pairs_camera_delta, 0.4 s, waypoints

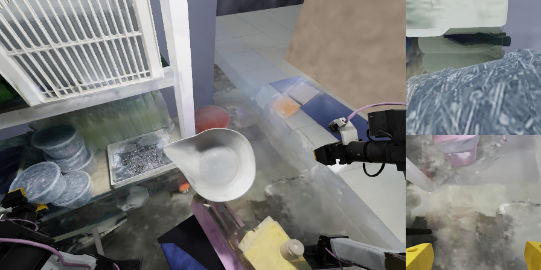R 408 53 593, -24 7 97, 94 -23 25, 66. L -673 238 690, -45 -65 61, -2 -68 -73, 93. Camera 836, -1 -64 -77

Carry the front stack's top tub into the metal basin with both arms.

R: position x=-48 y=-19 z=-37 rotation rx=+9.8 ry=-10.1 rz=-6.6 grip=-1 | L: position x=+44 y=-71 z=-99 rotation rx=-2.4 ry=-0.8 rz=+13.3 grip=-41
